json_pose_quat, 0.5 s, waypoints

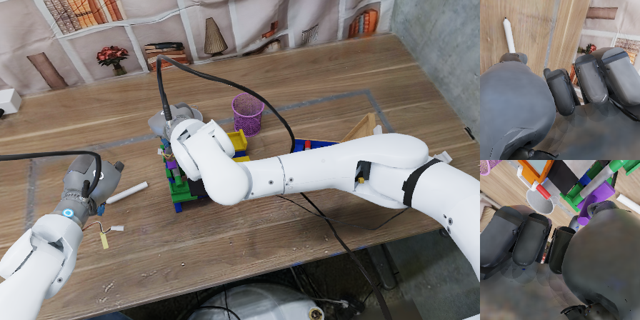R 567 112 174, 8 -1 -100, -100 1 -8, 13, tips -31 -158 224, -28 -178 225, -10 -145 131, 11 -149 125, 27 -153 115. L 510 259 182, 48 25 -84, 83 -45 34, 34, tips -29 144 235, -29 185 235, -4 146 139, 19 148 135, 33 153 123. Camera 48 86 875, 53 -15 -83, -27 -96 0
{"right": {"position": [0.567, 0.112, 0.174], "rotation": [0.025, -0.704, 0.709, -0.034], "gripper": 0.013, "thumb": [-0.031, -0.158, 0.224], "index": [-0.028, -0.178, 0.225], "middle": [-0.010, -0.145, 0.131], "ring": [0.011, -0.149, 0.125], "little": [0.027, -0.153, 0.115]}, "left": {"position": [0.510, 0.259, 0.182], "rotation": [0.027, 0.803, 0.525, 0.281], "gripper": 0.034, "thumb": [-0.029, 0.144, 0.235], "index": [-0.029, 0.185, 0.235], "middle": [-0.004, 0.146, 0.139], "ring": [0.019, 0.148, 0.135], "little": [0.033, 0.153, 0.123]}}

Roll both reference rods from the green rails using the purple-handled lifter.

{"right": {"position": [0.568, 0.115, 0.162], "rotation": [0.026, -0.703, 0.710, -0.033], "gripper": 0.000}, "left": {"rotation": [0.027, 0.803, 0.525, 0.280], "gripper": 0.035, "index": [-0.028, 0.184, 0.235]}}
